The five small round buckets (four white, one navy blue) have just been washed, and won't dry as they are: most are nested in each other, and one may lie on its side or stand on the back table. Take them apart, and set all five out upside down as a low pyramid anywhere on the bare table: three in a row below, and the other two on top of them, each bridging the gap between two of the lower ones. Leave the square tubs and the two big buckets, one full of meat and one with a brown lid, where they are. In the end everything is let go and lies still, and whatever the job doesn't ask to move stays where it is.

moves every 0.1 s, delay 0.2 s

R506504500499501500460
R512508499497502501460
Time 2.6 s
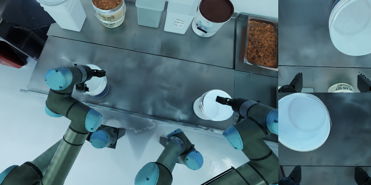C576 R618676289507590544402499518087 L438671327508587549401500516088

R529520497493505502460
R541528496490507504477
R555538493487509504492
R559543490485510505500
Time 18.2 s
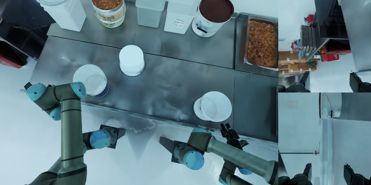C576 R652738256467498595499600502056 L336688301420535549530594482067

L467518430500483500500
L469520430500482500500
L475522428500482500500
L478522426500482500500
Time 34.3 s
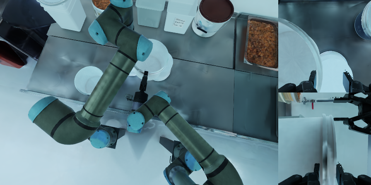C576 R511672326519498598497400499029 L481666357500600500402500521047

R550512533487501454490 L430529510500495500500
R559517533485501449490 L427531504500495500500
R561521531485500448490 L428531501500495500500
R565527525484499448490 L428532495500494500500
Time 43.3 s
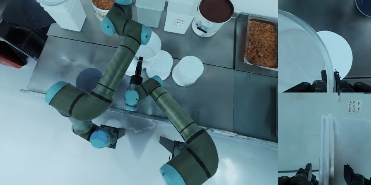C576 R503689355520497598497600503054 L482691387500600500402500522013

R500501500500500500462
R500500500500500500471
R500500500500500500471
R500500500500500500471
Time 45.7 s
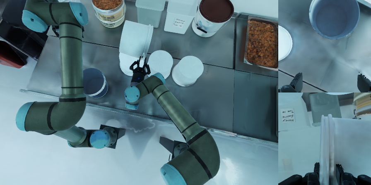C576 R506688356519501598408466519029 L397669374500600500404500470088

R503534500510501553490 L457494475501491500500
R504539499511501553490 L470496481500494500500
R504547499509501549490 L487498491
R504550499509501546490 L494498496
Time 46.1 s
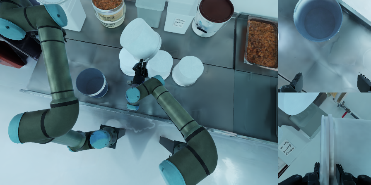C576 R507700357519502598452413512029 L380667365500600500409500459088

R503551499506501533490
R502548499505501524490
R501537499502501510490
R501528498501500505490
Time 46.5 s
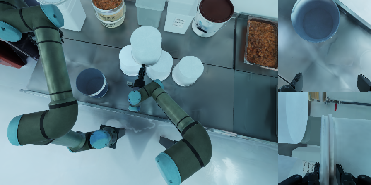C576 R508717356519503598497400504029 L378666364500600500409500458088

R501514499
R500507499
hold
hold
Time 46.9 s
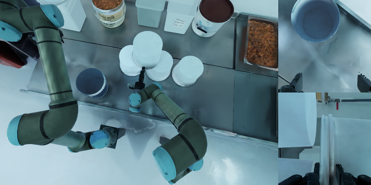C576 R508724356519503598501400503029 L378666364500600500409500458088

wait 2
R500502499
R500504499
R500509499
R500512499
R500514499
R500513499
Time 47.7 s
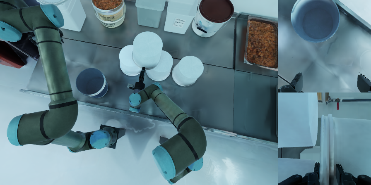C576 R508727356519503598501400503029 L378666364500600500409500458088

R500509499
R500505499
R499502499500500500527
R499502499500500500527
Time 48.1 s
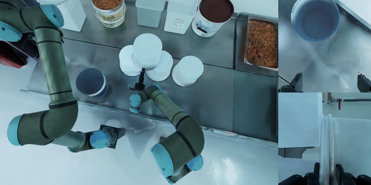C576 R508730356519503598501400503029 L378666364500600500409500458088

R498501495499500500527
R498501491499500499519
R492501483500498500506
R487500478501497500500
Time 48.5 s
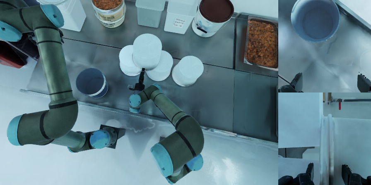C576 R507731354519504598501400504056 L378666364500600500409500458088

R470501483501489501500
R457503492500482501500
R437505503500472501500
R427506507501467502500
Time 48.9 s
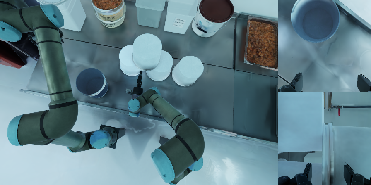C576 R498732349507503600501400503056 L378666364500600500409500458088

R421507501502462502500
R421507493502461502500
R424507477502459501500
R427507469502459500500
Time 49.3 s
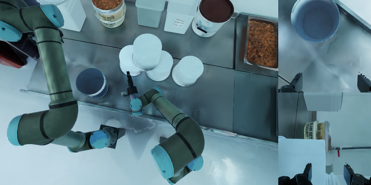C576 R470734348462501593502400502056 L378666364500600500409500458088

R436507454502458500500
R443508447502459500500
R460506448502465500500
R472506454502471500500
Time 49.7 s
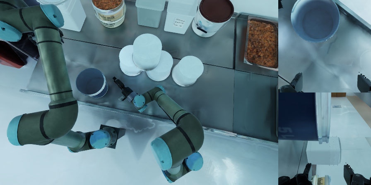C576 R446736333420499560502400501056 L378666364500600500409500458088

R487503472502483500500
R494502484501491500500
R499501496
R500501498
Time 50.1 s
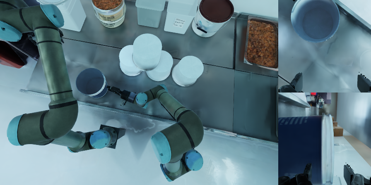C576 R439738320407498537502400499056 L378666364500600500409500458088

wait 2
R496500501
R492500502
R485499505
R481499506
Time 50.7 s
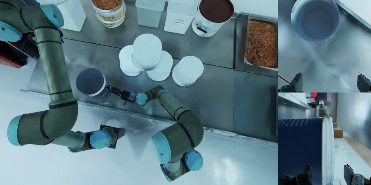C576 R438738320407498537502400500056 L378666364500600500409500458088

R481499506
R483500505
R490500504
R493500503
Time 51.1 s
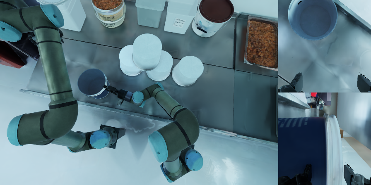C576 R431738322407498537502400500056 L378666364500600500409500458088

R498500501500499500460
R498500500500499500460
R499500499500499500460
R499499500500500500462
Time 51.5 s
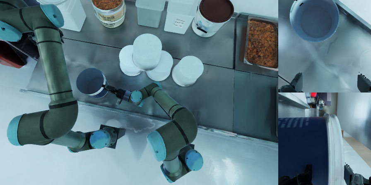C576 R430738323407498536502400500038 L378666364500600500409500458088

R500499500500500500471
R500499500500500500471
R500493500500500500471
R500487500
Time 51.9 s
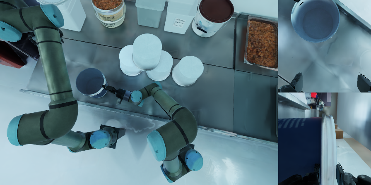C576 R430738323407498536502400500029 L378666364500600500409500458088

R499470501
R499457501
R501443502497501502490
R504438502493502503490
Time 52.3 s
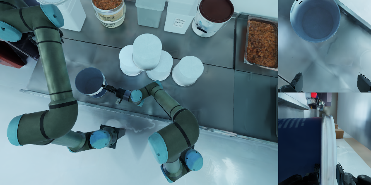C576 R430730323407499536502400500029 L378666364500600500409500458088

R511438506482506509490
R517441508473508513490
R527446510462511520490
R532449510458512523490
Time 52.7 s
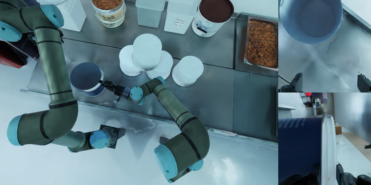C576 R433708324409498542511403520029 L378666364500600500409500458088

R541451511456515527490
R547453512457516528490
R556454511460518531490
R561455510462519533490
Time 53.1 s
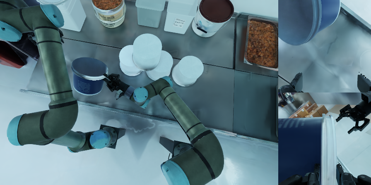C576 R447690328419499558545435562029 L378666364500600500409500458088

R567460507464520536490
R569464506466520537490
R572472505469520539490
R574476506472520541490
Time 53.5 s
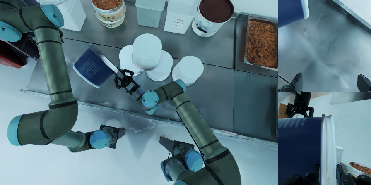C576 R470676332436500577577494564029 L378666364500600500409500458088

R577483503475521543490
R578485501477521545490
R578490498482521544490
R578492498485521542490
